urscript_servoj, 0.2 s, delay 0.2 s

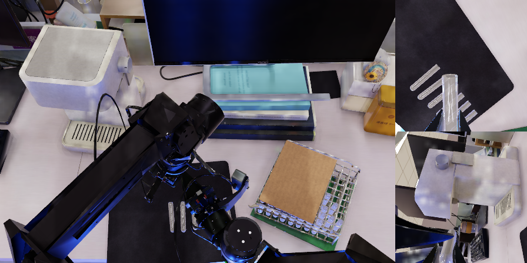R joints 51 110 43 72 19 80, 344 58 171, 83 56 6, 13 -10 -99, 10. L joints -38 117 121 -85 -18 -97, 360 84 179, 26 15 -95, 84 -52 15, 10. Camera 3 -1 866, 54 4 -84, 2 -100 -4
servoj([0.8963, 1.9208, 0.7508, 1.2505, 0.3261, 1.3901]) # right
rq_move(225) # right
servoj([-0.6647, 2.0416, 2.1043, -1.4755, -0.3146, -1.6914]) # left
rq_move(225) # left

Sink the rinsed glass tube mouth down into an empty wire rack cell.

servoj([0.8981, 1.9243, 0.7536, 1.2528, 0.3278, 1.3884]) # right
rq_move(243) # right
rq_move(169) # left
